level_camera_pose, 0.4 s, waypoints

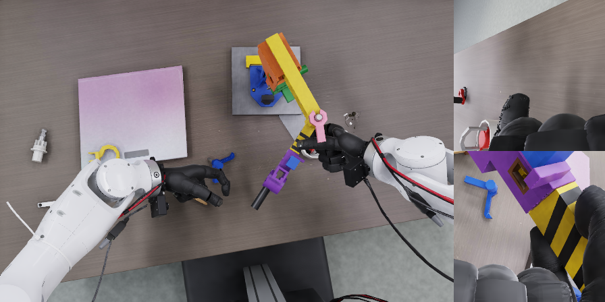R 142 944 87, -94 0 33, -1 -100 -3, 24, tips 11 -124 195, 14 -160 189, -3 -123 118, 10 -123 107, 23 -120 99. L -20 1036 -23, 86 -6 -50, 26 91 32, 47, tips -33 111 200, -27 169 199, -27 122 116, -12 121 111, 6 120 104. Camera 1167, 0 100 8, 100 0 0
R536736272406500533499400497024t500500500i500500500m500500500r500500500l500500500 L495759244586494450526591532047t500500500i500500500m500500500r500500500l500500500

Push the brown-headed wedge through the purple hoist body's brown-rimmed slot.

R536736272406500533499400497000t499500500 L491762244579516440523582552050
